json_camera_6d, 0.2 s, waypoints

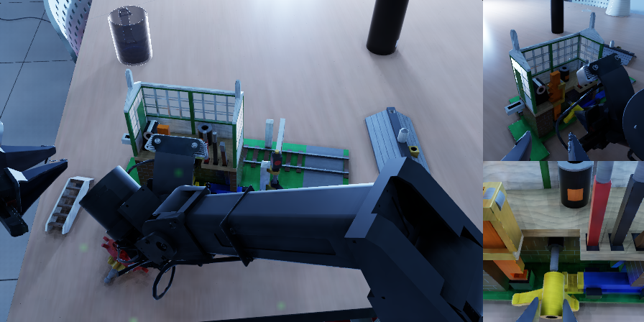R -82 44 721, 10 -27 96, 99 16 -5, 15. L -225 -1 576, 71 -34 62, 68 56 -48, 26. Camera 601, 0 -70 -72
{"right": {"position": [-0.082, 0.044, 0.721], "rotation": [0.140, -0.950, -0.280, 0.985, 0.161, -0.054], "gripper": 0.015}, "left": {"position": [-0.225, -0.001, 0.576], "rotation": [0.184, -0.758, -0.626, 0.681, 0.558, -0.475], "gripper": 0.026}}

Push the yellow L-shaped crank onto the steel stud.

{"right": {"position": [-0.082, 0.041, 0.723], "rotation": [0.130, -0.950, -0.284, 0.986, 0.153, -0.061], "gripper": 0.000}, "left": {"position": [-0.225, -0.001, 0.577], "rotation": [0.181, -0.760, -0.625, 0.682, 0.555, -0.477], "gripper": 0.026}}
